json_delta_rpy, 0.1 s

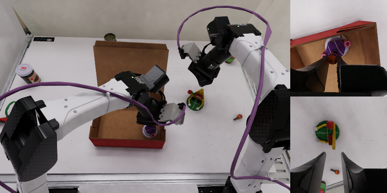R 407 -247 134, 16 24 -96, 87 -49 2, 30. L 248 -50 85, -14 -48 -87, -96 29 0, 18. Camera -1 5 702, 51 -4 -86, -2 -100 4

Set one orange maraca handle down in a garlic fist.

{"left": {"position": {"x": -0.3, "y": -0.2, "z": 5.6}, "grip": 0.00}}
